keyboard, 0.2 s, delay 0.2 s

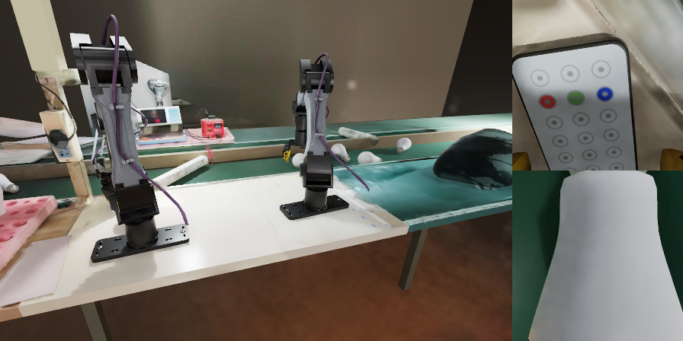R 192 355 1012, 0 100 -1, 96 0 -27, 93. L -388 354 666, 0 100 0, 40 0 92, 62. Camera 366, 0 37 93, 100 0 0

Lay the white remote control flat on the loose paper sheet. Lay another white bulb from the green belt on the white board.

R> x10 L> x11
